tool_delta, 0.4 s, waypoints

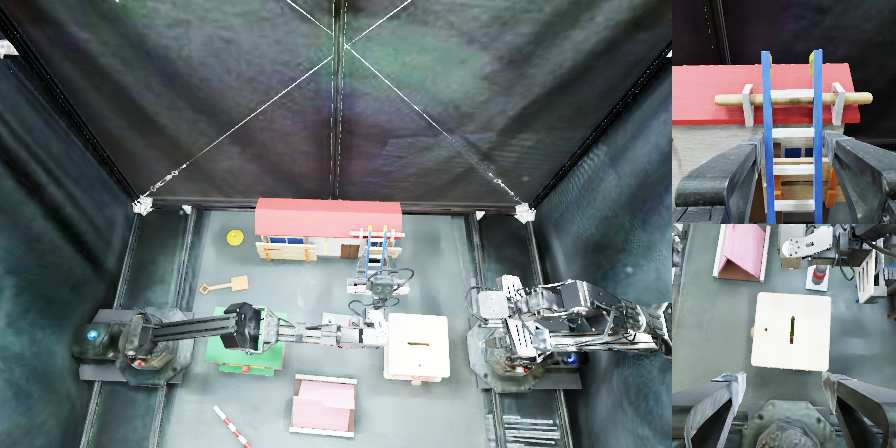R 310 902 203, -48 88 -3, -2 2 100, 54. L 120 1048 428, 3 -2 100, 100 -1 -3, 44. Camera 1238, 2 90 43, 100 -2 0

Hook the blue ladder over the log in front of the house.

R503504498495497502499 L497502501499501501489
